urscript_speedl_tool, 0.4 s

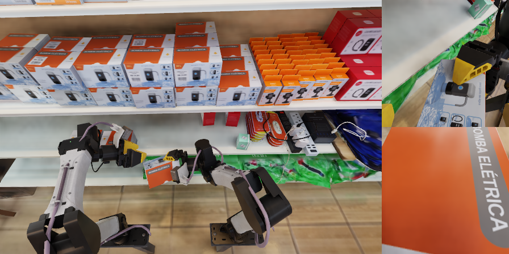R -106 700 340, -97 24 1, -19 -79 58, 70. L -208 599 360, 80 48 36, 57 -45 -68, 85. Camera 748, -1 78 62, 100 1 0

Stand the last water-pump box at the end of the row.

speedl(in_tool([-0.054, 0.110, 0.047, 0.11, -0.19, 0.77]), a=5) # right
rq_move(121) # right
speedl(in_tool([0.029, -0.065, -0.093, 0.92, 0.23, -0.04]), a=5) # left
rq_move(25) # left
